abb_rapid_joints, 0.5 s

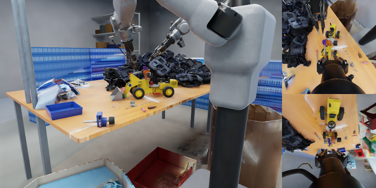R joints 83 45 -119 109 -73 17 16, 527 -63 243, 42 60 -68, -84 55 -4, 22. L joints 113 57 -78 -88 -54 3 55, 538 69 189, 10 -41 -91, -89 38 -27, 29. Camera -249 853 295, 67 -71 -23, -73 -68 0
T_ROB_R: MoveAbsJ [83.5,45.5,-118.9,109.3,-73.5,16.5,16.4], vmax, fine, tool0;
T_ROB_R: g_MoveTo 22.4;
T_ROB_L: MoveAbsJ [113.2,56.5,-77.6,-87.6,-53.7,2.5,54.7], vmax, fine, tool0;
T_ROB_L: g_MoveTo 28.7;

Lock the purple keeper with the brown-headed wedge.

T_ROB_R: MoveAbsJ [83.4,45.5,-118.8,109.4,-73.5,16.5,16.3], vmax, fine, tool0;
T_ROB_R: g_MoveTo 22.7;
T_ROB_L: MoveAbsJ [109.4,50.0,-75.0,-98.7,-52.0,7.4,55.0], vmax, fine, tool0;
T_ROB_L: g_MoveTo 29.2;
